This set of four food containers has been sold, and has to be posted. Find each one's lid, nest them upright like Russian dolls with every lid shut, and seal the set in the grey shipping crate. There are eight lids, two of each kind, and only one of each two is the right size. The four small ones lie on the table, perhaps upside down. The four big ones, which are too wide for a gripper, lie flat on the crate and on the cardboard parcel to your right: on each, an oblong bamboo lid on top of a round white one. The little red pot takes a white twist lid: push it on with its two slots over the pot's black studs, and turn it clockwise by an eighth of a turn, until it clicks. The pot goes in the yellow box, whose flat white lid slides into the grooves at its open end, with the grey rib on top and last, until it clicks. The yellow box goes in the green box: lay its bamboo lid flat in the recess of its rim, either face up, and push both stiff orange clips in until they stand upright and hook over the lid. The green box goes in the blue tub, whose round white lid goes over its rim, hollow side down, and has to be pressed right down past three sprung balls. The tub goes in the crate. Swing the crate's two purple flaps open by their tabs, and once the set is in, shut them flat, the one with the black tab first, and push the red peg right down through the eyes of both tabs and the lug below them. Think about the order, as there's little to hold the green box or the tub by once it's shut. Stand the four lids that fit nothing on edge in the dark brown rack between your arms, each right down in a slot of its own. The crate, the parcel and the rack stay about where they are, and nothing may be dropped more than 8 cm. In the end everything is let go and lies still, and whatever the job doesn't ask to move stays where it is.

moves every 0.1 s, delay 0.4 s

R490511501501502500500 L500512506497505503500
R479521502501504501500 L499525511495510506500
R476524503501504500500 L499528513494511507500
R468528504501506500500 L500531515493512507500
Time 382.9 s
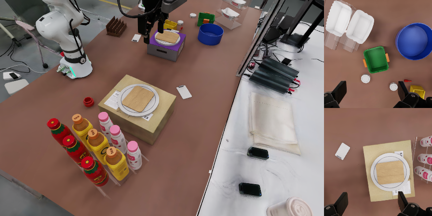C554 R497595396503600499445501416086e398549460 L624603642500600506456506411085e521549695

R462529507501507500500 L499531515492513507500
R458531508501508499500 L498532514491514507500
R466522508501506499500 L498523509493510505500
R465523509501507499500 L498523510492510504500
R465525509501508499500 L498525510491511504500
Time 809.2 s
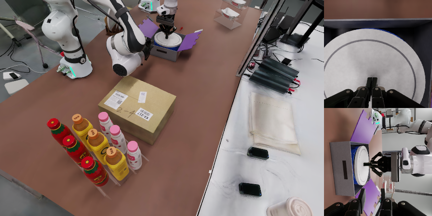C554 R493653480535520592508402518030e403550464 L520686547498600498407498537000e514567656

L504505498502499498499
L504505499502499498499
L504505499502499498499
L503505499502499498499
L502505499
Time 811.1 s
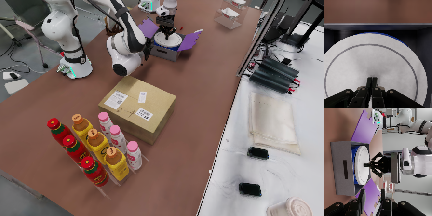C554 R493654480535521591508402519030e403550464 L520685545500600499407500536001e514568655

L509483539479501509513
L509485547477501509525
L510488552476501508514
L509489553476501507525
L510491552476500506514
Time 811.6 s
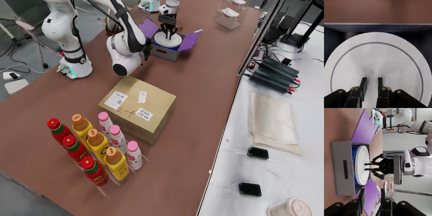C554 R493654480535521591508402519030e403550464 L523685545496599490406500535025e516565659

L513493551477500505525
L515495550478499504514
L516497546479499504523
L514500537480499504511
L508501525484499504510
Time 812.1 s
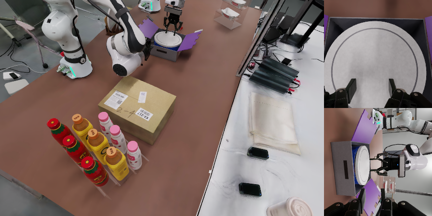C554 R493654480535521591508402519030e403550464 L526683556480589459407496536057e523558675

L502504514486499504505
L497506508488500503505
L494506504492501501505
L493505504495501499500
L495504504497501497500
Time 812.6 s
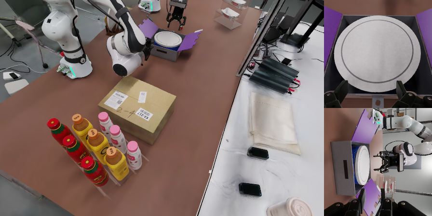C554 R493654480535521591508402519030e403550464 L532683569476576440407498535080e542562693

L499504504498500496500
L500505503499500495500
L499506503500501495500
L500504503500501495500
L501502503499501495500
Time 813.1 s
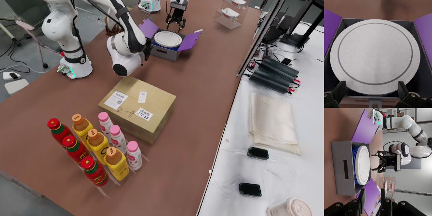C554 R493654480535521591508402519030e403550464 L531686568472570434407495535085e554573697

L502500505499501495500
L502500506499501495500
L502500506499500495500
L502500506499500495500
L500500507500500496500
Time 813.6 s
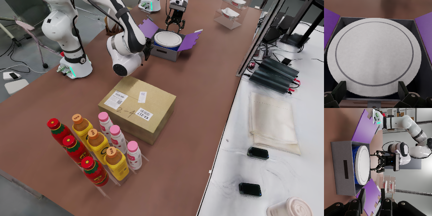C554 R493654480535521591508402519030e403550464 L530688567472570434407495535085e554574695

L498501507
L498500506
L499499504
L500498503
L501497502
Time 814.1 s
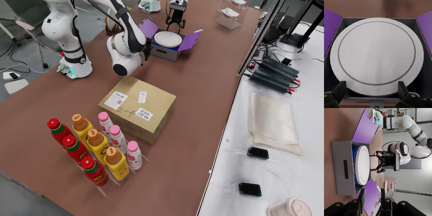C554 R493654480535521591508402519030e403550464 L531688567474570434406499535085e554574695

L501497502
L502498502
L502499502
L503499503
L502499503
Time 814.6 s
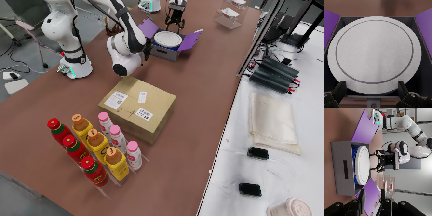C554 R493654480535521592508402519030e403550464 L530688568474570434407500536085e554574695

L501499502
hold
hold
hold
hold
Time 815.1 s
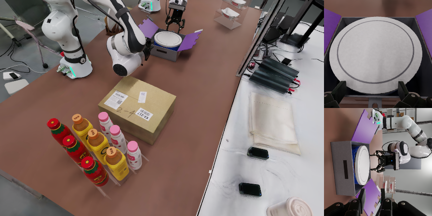C554 R493654480535521592508402519030e403550464 L531688568475570434406500535085e554573695

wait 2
L499502498
L498504497
L498505495
L498507494500501501500
L497507493
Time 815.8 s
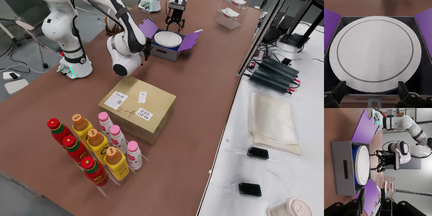C554 R493654480535521592508402519030e403550464 L531687569475571434406500535085e553573695

L497507491
L498506489
L498506487
L499505486
L500505486
L500505486
L500506486
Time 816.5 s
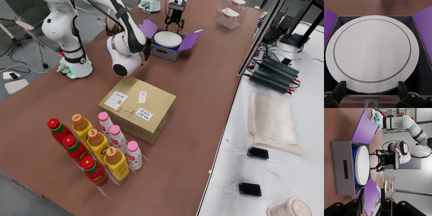C554 R493654480535521592508402519030e403550464 L529688569474571435407500537085e553573694

L500506488
L501506489
L501505491
L502505491
L502505492
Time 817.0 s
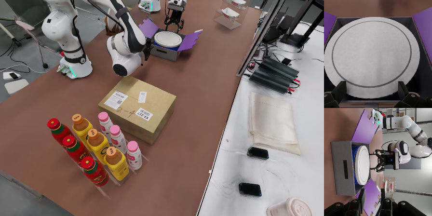C554 R493654480535521592508402519030e403550464 L528688567474571435407500537085e553573693

L502505492
L501505492
L500504494
L499504496
L498504498
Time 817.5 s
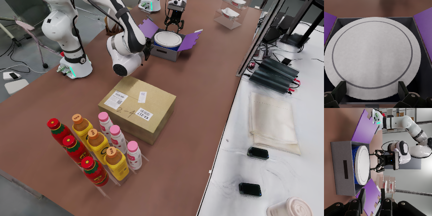C554 R493654480535521592508402519030e403550464 L529688566474571435407500537085e553573692

L499504500
L498504501
L498504502
L498504502
L498504502
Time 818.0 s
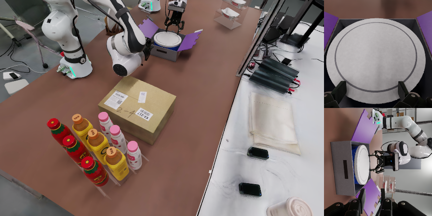C554 R493654480535520592508402519030e403550464 L529689564474571434407500536085e553574690

L498504502
L498504503
L498504503
L499500502
L500496502
L501495505
L501494508
L502494512
L503494516
L503494519
L501493521
L499493519
L497494515
L495496511
L495497507499502499500
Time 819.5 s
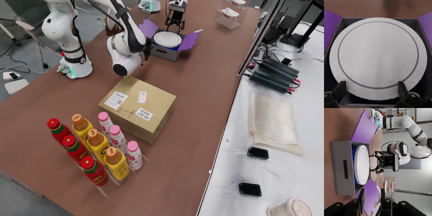C554 R493654480535520592508402519030e403550464 L531689565475571434406499535085e553574692

L494499505499502498500
L494499505499502498500
L495498505499502498500
L496498505499502498500
L498498505499502498500
L498498505499502498500
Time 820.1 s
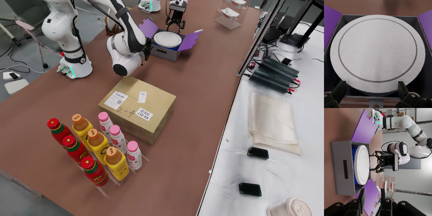C554 R493654480535520592508402519030e403550464 L531689567474571434406497534085e554574694

L498497505499502498500
L498497505499502498500
L498497505
L500497504
L501497503
L502497502
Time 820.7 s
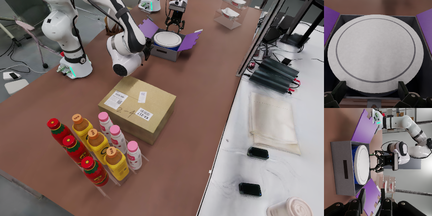C554 R493654480535520592508402519030e403550464 L530689568474571434406498535085e554574694

L502498501
hold
hold
hold
hold
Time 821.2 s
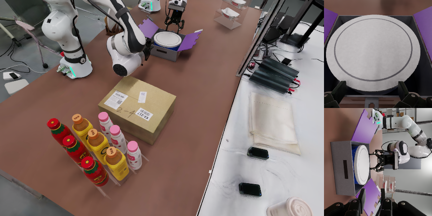C554 R493654480535520592508402519030e403550464 L529689569474570434407499536085e554574695

L500502498
L500503496
L499505494
L498507493
L498508491
L497508490
L498508489
L498508488
L499508487
L499507487
L499506488
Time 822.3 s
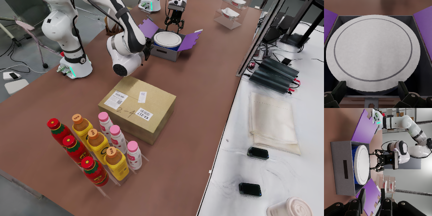C554 R493654480535520592508402519030e403550464 L529689568474571434407500536085e554574694

L499506489
L499505489
L499505489
L498505490
L497504493
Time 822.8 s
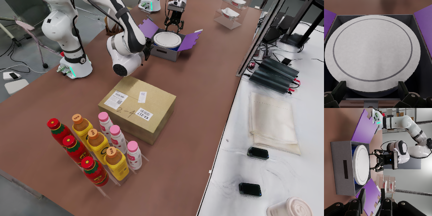C554 R493654480535520592508402519030e403550464 L529690568474571434407500537085e554575692

L498505496
L498505498
L498505499
L498505499
L498505499
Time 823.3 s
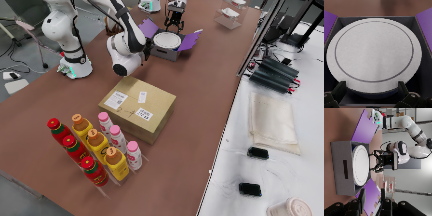C554 R493654480535520592508402519030e403550464 L529690565474570434407501537085e554575691

L498505499
L498505499
L498505499
L498505499
L498505499
L498505499
L498505499
L498505499
L500499501
L501492502
L500486500
L500481498
L495481486
L491484477
L487488469
L485491463
L486493462503499499500
L489493465503498499500
L494493474503498499500
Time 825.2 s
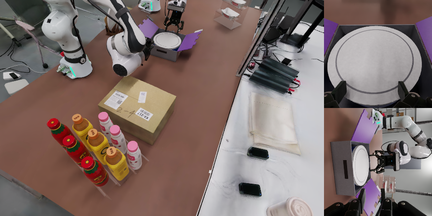C554 R493654480535520592508402519030e403550464 L527687560473569433407500537085e553575688

L498494480503498499500
L502496486503498499500
L503497490503498500500
L503498495503498500500
L503500498503498501500
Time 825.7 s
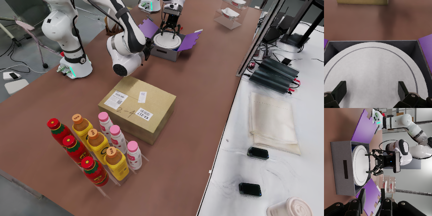C554 R493654480535520592508402519030e403550464 L520687546473569433407500537085e548577676

L503499501502499501500
L504500502
L503502502
L503505502
L503508502
